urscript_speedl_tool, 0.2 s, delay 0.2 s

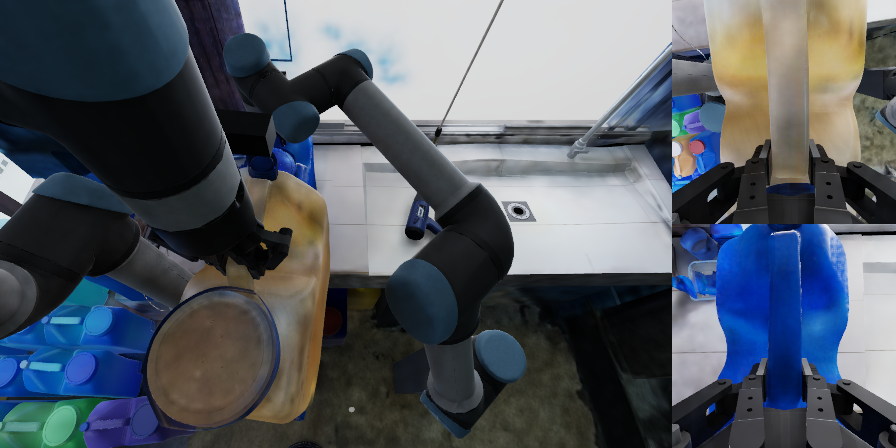R -146 616 581, 1 97 25, 100 -1 -1, 25. L -104 344 134, -1 100 0, 99 1 -11, 27. Camera 1028, 1 88 48, 100 -1 0

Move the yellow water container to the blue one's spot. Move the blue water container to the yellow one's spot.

speedl(in_tool([0.000, 0.001, -0.050, -0.01, 0.00, 0.00]), a=5) # right
rq_move(35) # right
speedl(in_tool([0.000, 0.000, 0.000, 0.00, 0.00, 0.00]), a=5) # left
rq_move(254) # left
